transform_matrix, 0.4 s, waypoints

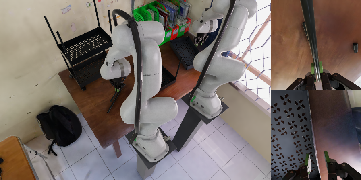R 425 -677 94, -1 -5 -100, -28 -96 6, 36. L 427 176 90, -11 16 -98, -91 -42 3, 11. Camera -285 499 1219, 46 -32 -83, -57 -82 -1
right matrix: 0.960 -0.281 -0.014 0.425 -0.281 -0.958 -0.055 -0.677 0.002 0.056 -0.998 0.094; gripper: 0.036
left matrix: 0.411 -0.905 -0.108 0.427 -0.891 -0.424 0.162 0.176 -0.193 0.029 -0.981 0.090; gripper: 0.011

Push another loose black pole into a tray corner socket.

left matrix: 0.180 -0.984 -0.010 0.386 -0.968 -0.175 -0.177 0.109 0.172 0.042 -0.984 0.149; gripper: 0.000
